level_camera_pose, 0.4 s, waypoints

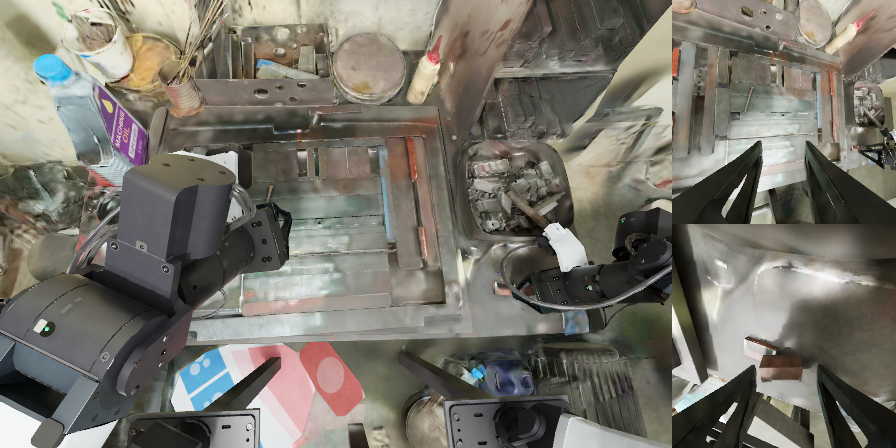R 370 601 38, -24 97 0, 95 23 21, 64. L -82 405 111, 27 81 52, 94 -34 5, 45. Camera 605, 1 97 26, 100 -1 0
R593650260476597500595523521064 L479601278527581552594466505045

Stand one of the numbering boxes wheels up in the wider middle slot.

R592651260476597499595524520065 L479601278527581552594466505044
